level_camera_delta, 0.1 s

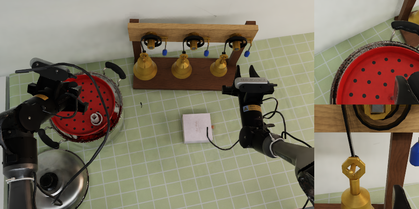R 261 827 406, 1 18 98, 100 -2 -1, 32. L -212 711 299, 22 75 63, 94 2 -35, 26. Camera 987, 0 94 34, 100 0 0

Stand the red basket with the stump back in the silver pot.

R500500500500500500501 L498489506504501499474
